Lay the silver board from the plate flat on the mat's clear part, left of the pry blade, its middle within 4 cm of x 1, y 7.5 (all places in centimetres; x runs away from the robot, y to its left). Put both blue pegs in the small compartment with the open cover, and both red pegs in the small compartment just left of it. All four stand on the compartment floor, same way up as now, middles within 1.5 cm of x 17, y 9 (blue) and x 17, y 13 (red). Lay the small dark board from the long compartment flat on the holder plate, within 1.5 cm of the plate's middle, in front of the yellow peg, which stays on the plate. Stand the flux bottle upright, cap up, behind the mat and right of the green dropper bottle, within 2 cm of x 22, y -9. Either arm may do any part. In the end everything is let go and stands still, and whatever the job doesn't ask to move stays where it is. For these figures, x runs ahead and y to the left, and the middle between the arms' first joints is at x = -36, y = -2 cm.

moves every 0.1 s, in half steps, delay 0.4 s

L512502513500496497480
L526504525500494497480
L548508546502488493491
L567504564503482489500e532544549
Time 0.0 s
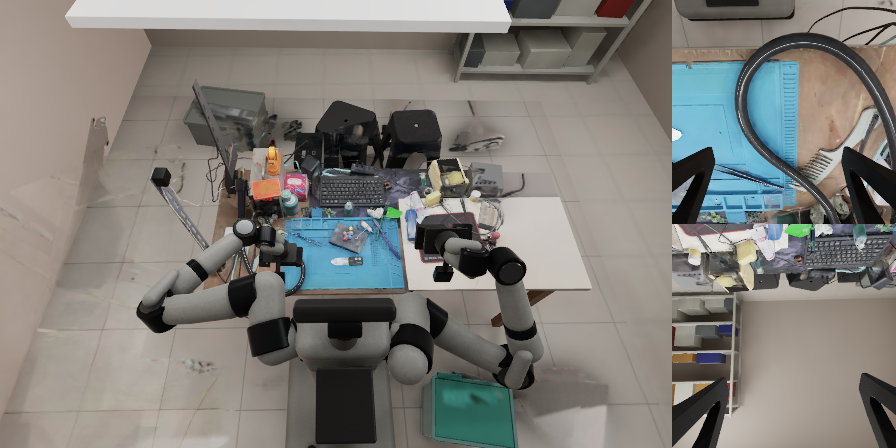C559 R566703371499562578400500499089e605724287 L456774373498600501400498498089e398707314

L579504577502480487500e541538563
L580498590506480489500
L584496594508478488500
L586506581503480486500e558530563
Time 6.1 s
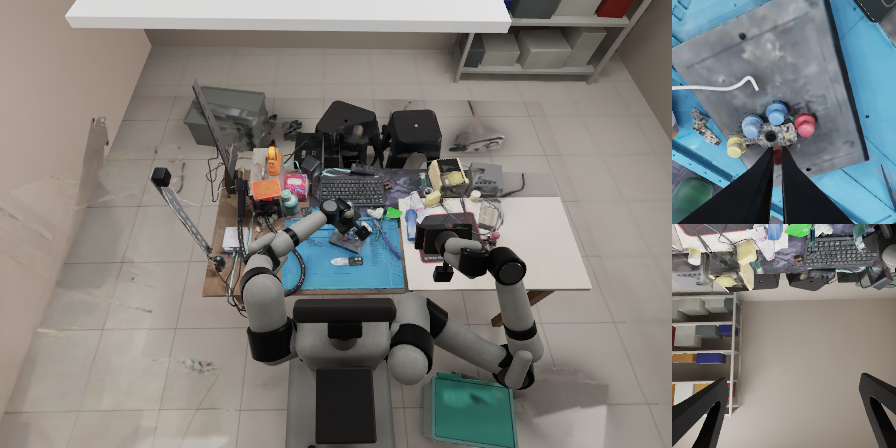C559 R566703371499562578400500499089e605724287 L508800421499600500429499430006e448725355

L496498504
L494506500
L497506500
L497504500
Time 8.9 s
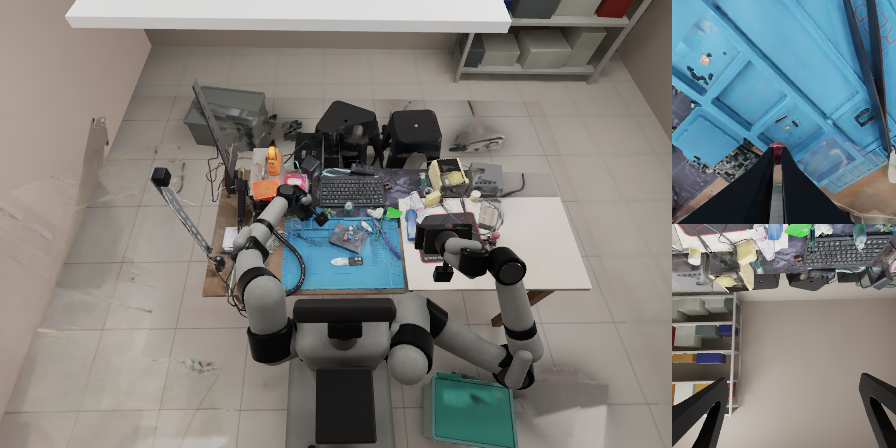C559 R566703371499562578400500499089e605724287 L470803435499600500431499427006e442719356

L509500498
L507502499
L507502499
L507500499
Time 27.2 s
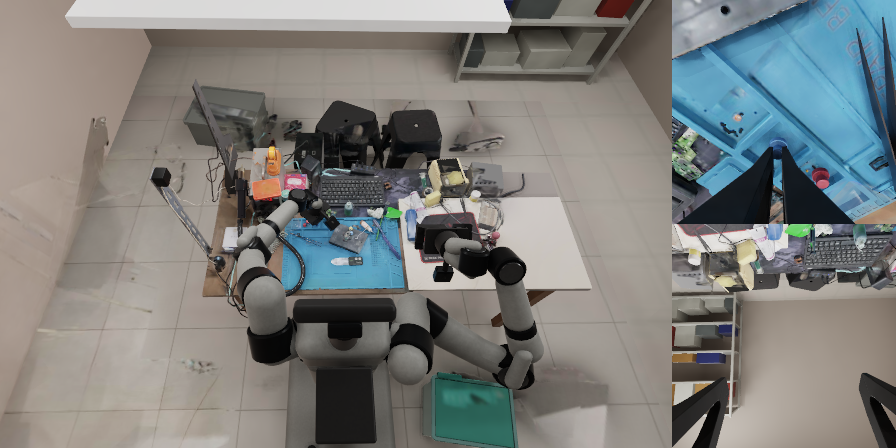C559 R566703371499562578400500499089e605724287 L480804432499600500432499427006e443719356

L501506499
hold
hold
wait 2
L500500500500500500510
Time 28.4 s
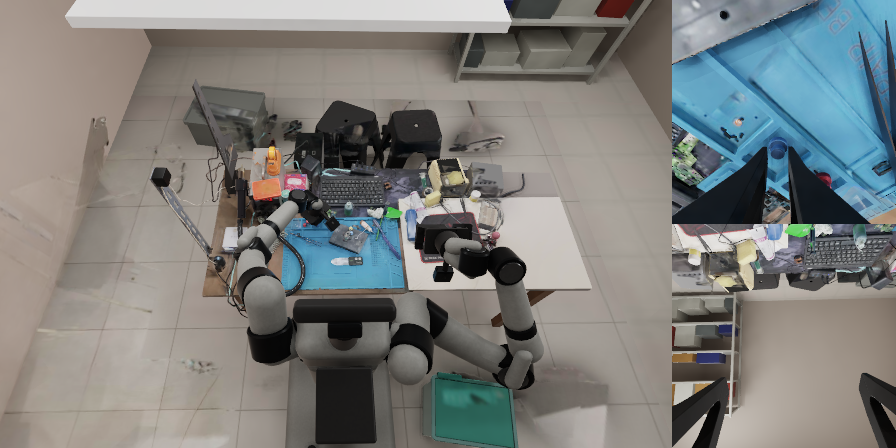C559 R566703371499562578400500499089e605724287 L480804431500600500431500427015e443719356

L503460500
L519454494500502503500
L531454493501504504500
L564470481499508501500
L585484474500508500500
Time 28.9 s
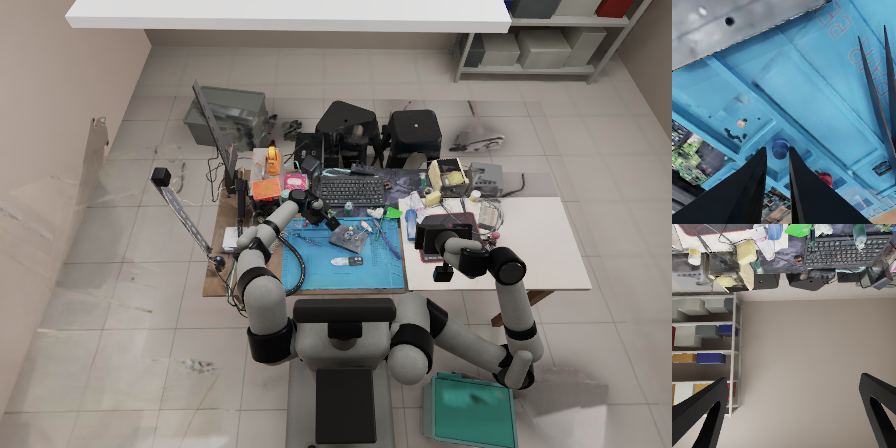C559 R566703371499562578400500499089e605724287 L482803431501600500431500428015e443719356

L603490467500510500500
L609488465500512500500
L592492473500510500500
L572496477499508501500
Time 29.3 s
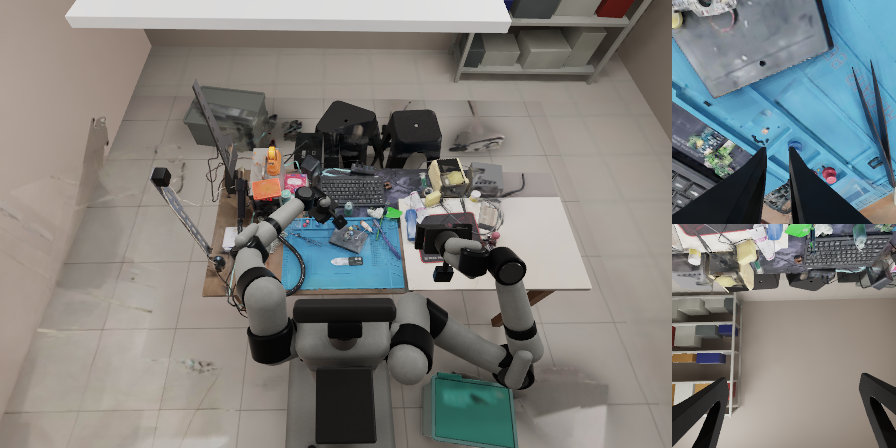C559 R566703371499562578400500499089e605724287 L492797428500600500428500430015e443717356

L543508485
L523520487
L506522492
L499520496
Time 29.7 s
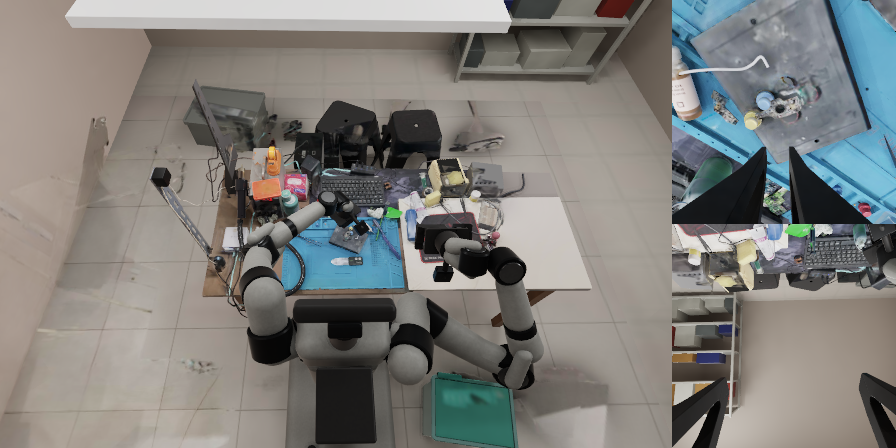C559 R566703371499562578400500499089e605724287 L512794423501600500423501436015e450719358

L499510499
L503502497
hold
hold
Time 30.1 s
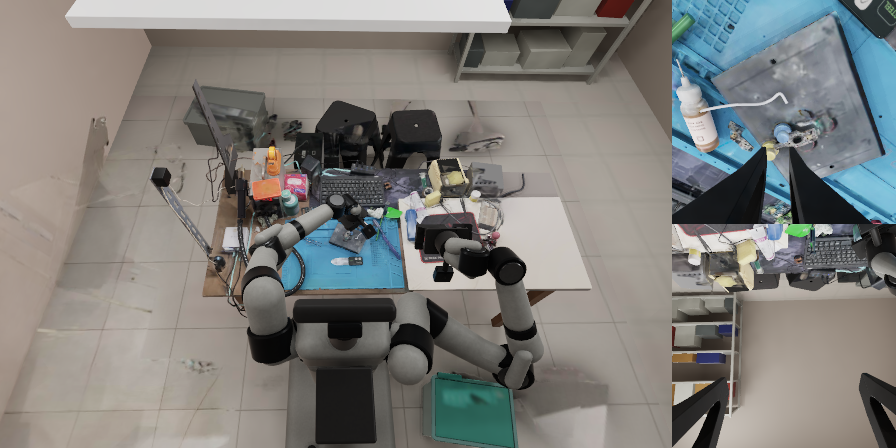C559 R566703371499562578400500499089e605724287 L514798421500600499423499436015e453720358

L500510497
L499518496
L500518494
L499516496
L499508499
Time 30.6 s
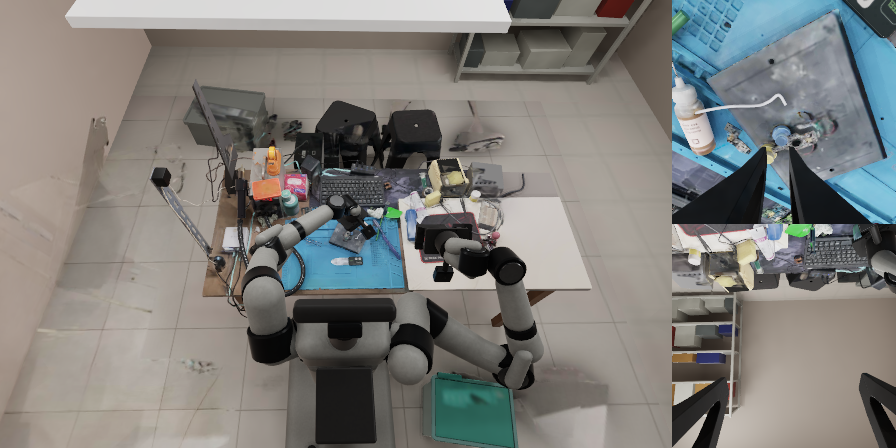C559 R566703371499562578400500499089e605724287 L514798421500600499423500437015e454720358

L499504499
hold
hold
L499502499500500500491
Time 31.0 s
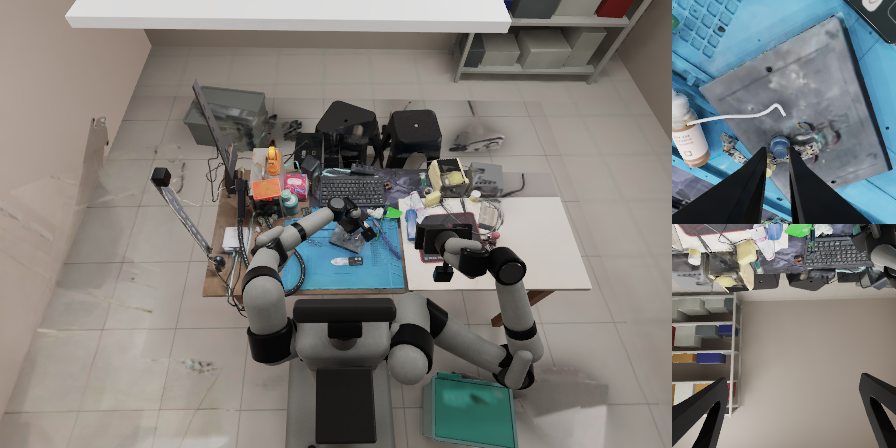C559 R566703371499562578400500499089e605724287 L514801420500600499423499436015e454721358

L499502499500500500491
hold
hold
hold
hold
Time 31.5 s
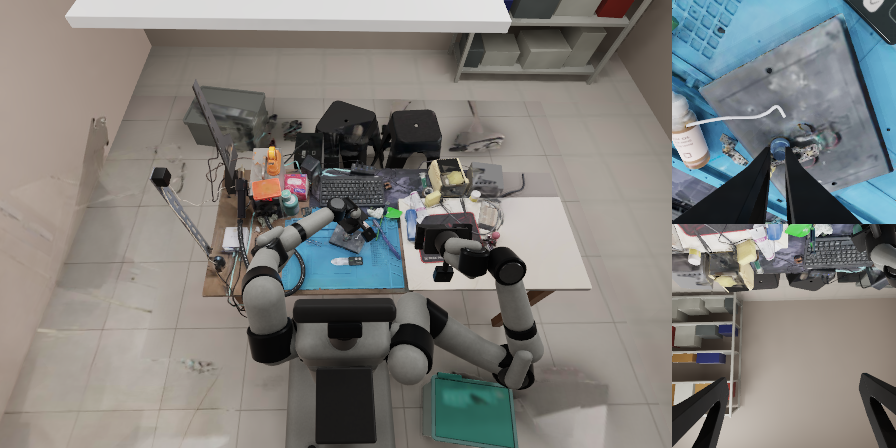C559 R566703371499562578400500499089e605724287 L515801420500600499423499436008e454721358

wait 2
L506498500
L510498499
L510486499
L508474500
L503472503
L498474504
L494482505
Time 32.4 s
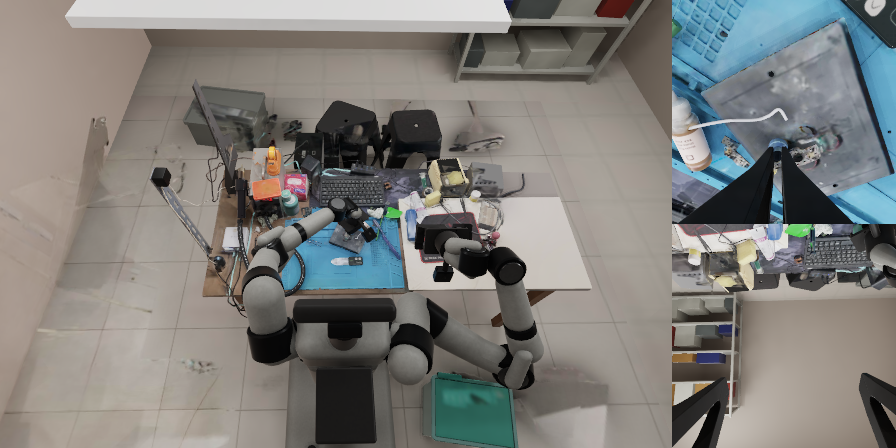C559 R566703371499562578400500499089e605724287 L515801420500600499423500436006e454721358

L496490504
L497492503
L497492503
L497492503
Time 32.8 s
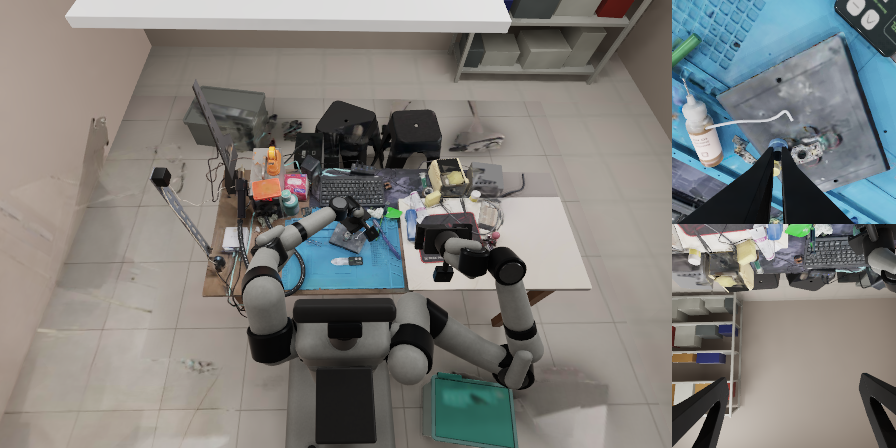C559 R566703371499562578400500499089e605724287 L517798420501600499423500437006e454721358

L497492503
L498494504
L499496501
L499498501
hold
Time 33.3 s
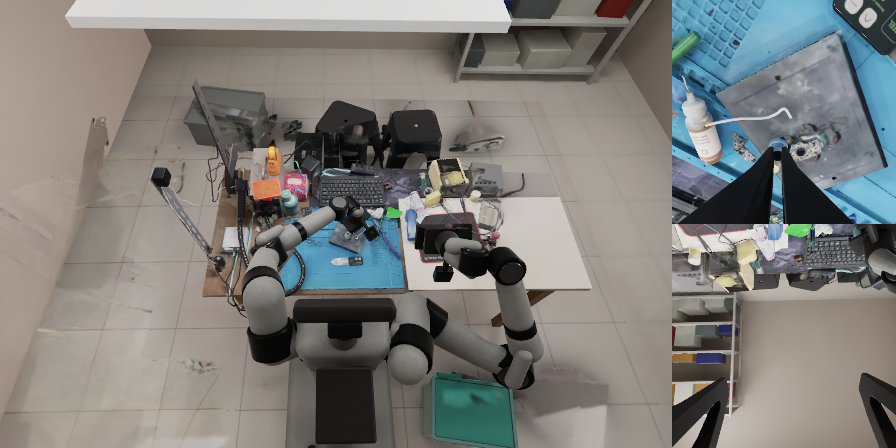C559 R566703371499562578400500499089e605724287 L517798420500600499423500436006e454721358

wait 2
L480500508
L463500515500498500500
L432498527501494501500
L412498535501492499500
L395500543501490499500
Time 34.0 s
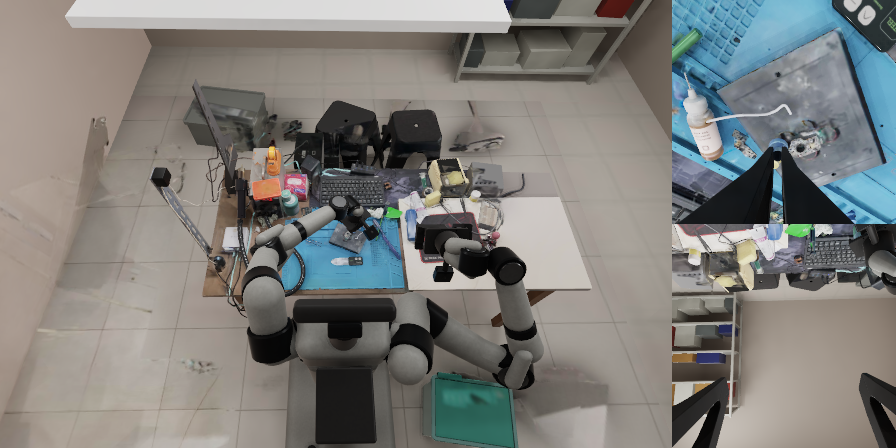C559 R566703371499562578400500499089e605724287 L516797420500600499423499436006e453720358

L388502544501490501500
L398504540500490500500
L411502536501492499500
L437512526
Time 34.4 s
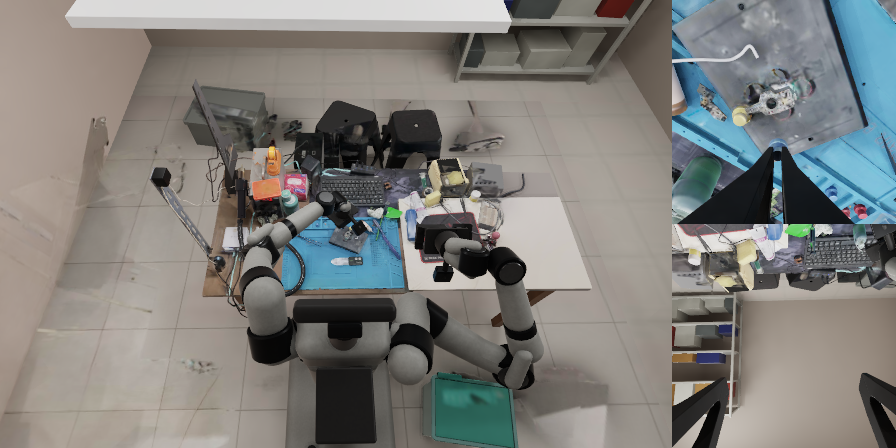C559 R566703371499562578400500499089e605724287 L500797426500600499426499433006e447718357

L457522518501496499500
L480532508
L500536503
L512536495
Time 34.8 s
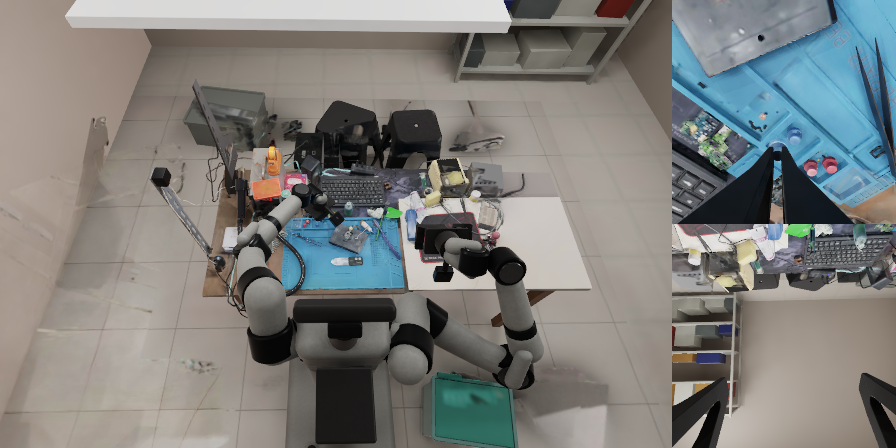C559 R566703371499562578400500499089e605724287 L481797433499600499430499428006e444716357

L510528493
L509514498
L507508499
L506506497
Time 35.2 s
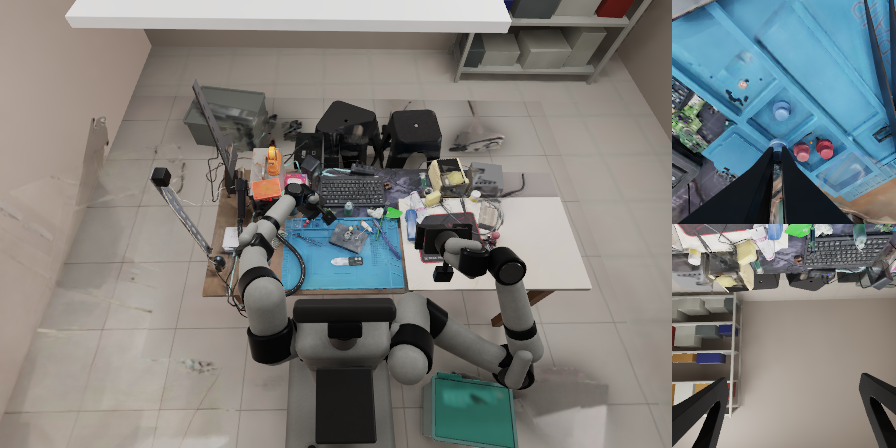C559 R566703371499562578400500499089e605724287 L477802435499600500432499427006e445717358

L504506496
L504506496
L503506497
L506506497
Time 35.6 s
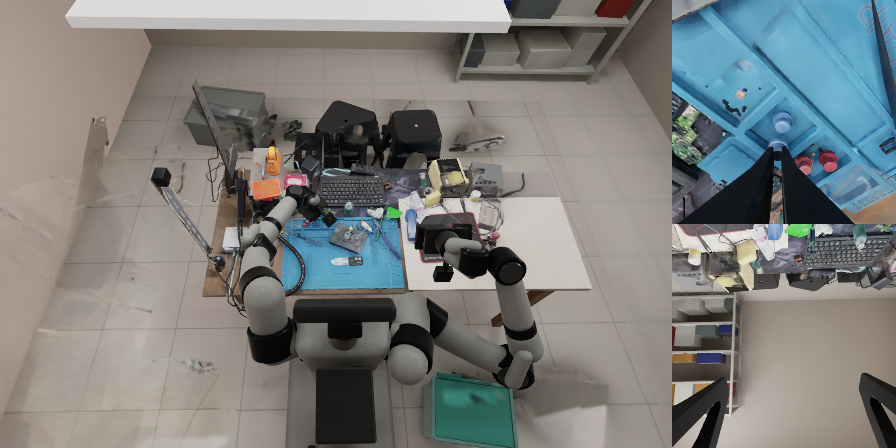C559 R566703371499562578400500499089e605724287 L477803435499600500432499427006e447718358

L503504497
hold
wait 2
R504516513500496503460 L500502500499500501511
R506532524497492506460 L500502500499500501511
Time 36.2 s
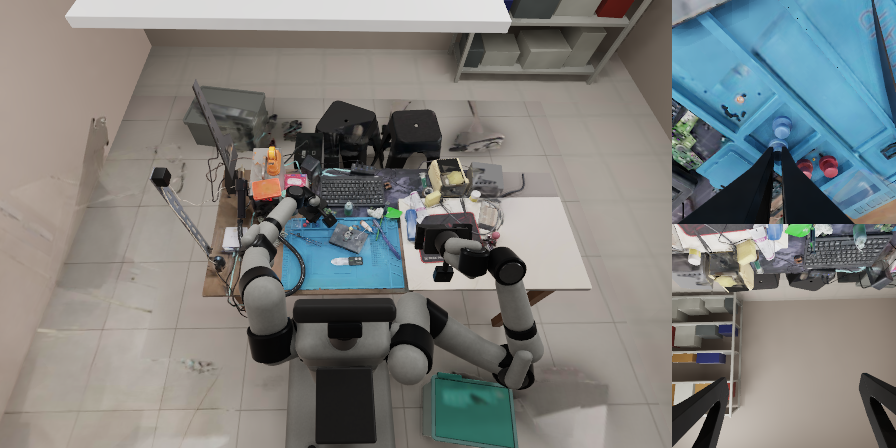C559 R566703371499562578400500499089e605724287 L478804435500600500431500427006e447718358

R511556541493488510460 L500478500500500500507
R512570554495484513478e497524508 L499456499
R516580561494480514494e494534517 L482434489500502503500
R517586563492478515500 L464420484504504504500
R514586569494480517500 L438426459505508506500
